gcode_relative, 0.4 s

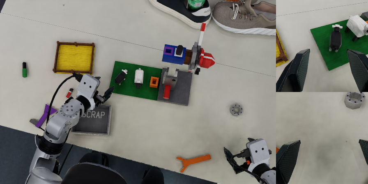R 264 -331 38, 62 48 -62, 59 -81 -5, 82. L 336 123 66, 83 -31 -47, -31 -95 7, 52. Camera 79 -60 947, 28 8 -96, 27 -96 0

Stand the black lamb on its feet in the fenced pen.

T2 G91 G1 X5.8 Y-12.8 Z-0.4 A2.2 B0.8 C-1.6 S51.6
